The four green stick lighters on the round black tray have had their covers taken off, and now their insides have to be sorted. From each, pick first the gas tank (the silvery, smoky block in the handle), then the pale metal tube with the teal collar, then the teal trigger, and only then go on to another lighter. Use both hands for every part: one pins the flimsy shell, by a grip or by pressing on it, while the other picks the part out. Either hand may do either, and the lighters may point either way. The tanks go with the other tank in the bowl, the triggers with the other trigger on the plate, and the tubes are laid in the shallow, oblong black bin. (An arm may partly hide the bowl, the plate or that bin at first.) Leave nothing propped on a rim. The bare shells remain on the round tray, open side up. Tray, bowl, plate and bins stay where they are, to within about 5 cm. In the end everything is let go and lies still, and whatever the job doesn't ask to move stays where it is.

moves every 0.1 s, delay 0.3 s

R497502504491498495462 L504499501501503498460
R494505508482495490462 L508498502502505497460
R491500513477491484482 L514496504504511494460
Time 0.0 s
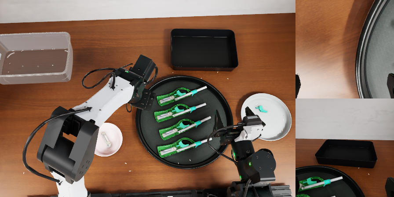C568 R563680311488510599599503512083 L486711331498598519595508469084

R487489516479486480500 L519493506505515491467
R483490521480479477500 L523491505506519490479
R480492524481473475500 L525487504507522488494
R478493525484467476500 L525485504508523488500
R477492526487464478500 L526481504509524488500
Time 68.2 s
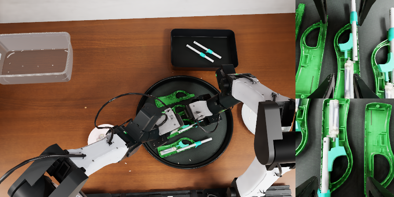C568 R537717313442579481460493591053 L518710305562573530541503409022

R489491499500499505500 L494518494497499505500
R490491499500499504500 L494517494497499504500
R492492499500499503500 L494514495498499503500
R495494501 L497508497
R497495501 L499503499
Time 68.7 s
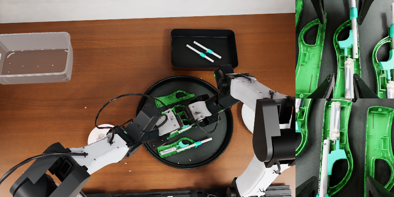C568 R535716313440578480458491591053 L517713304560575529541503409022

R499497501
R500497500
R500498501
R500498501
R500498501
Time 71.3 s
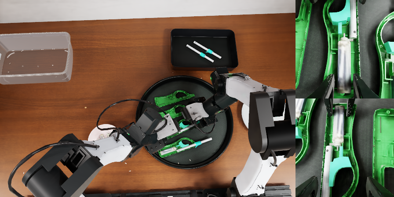C568 R534720312439575474458497591053 L515721301555580525542500409022

R500509495496500500500
R500507496
R500504497
R500502499
hold
hold
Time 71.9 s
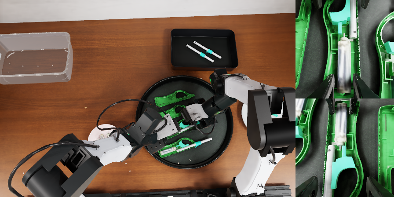C568 R534722311439574472458500591053 L515721301555580525542500409022

hold
hold
hold
R500500500500500500485 L500501500499500501486
R500500500501500500485 L500500500500500501486
R500500500500500500493 L501500501500500500493
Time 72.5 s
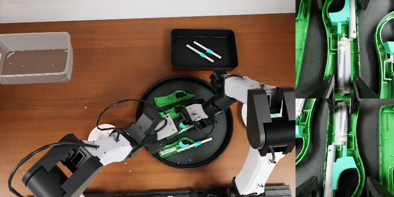C568 R534722310439574471458500591053 L515721301555580525541499409022

L500500502500500500495
L500500502500500500495
L501500501500500500495
R500500500500500500507
hold
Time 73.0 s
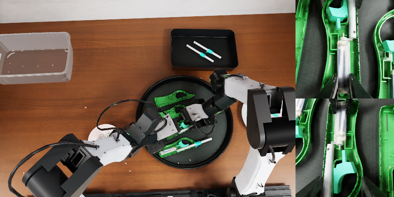C568 R534722310439574471458500591042 L515722301555580524541499409013

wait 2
L500495501501500500490
L499491500502500499490
L498482500505499496490
L497473500507499494490
L500456504510500492490
L506442510513501489490
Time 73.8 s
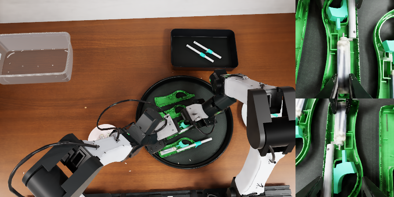C568 R534722310439574471458500591042 L515721301555580524541499409013

L511431522516501489490
L515424534517501489490
L498426548517496491490
L478431553516492494490
L452448542513488498490
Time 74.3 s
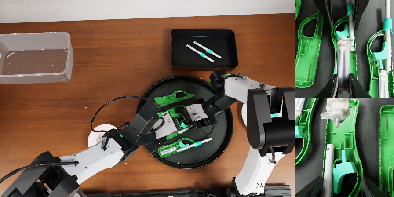C568 R534722310439574471458500591042 L516705304561572532542505409013

L441455532512487499490
L432465514511487499490
L428476501510486500490
L427491484508485501490
L429500476507485502490
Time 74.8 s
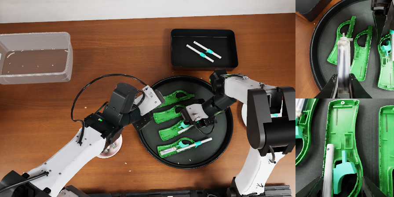C568 R534722310439574471458500591042 L496688321554567551560512421013

L437514467506486502490
L445524462505487503490
L463540455502492504490
L477548453500496504490
L487550460495500503490
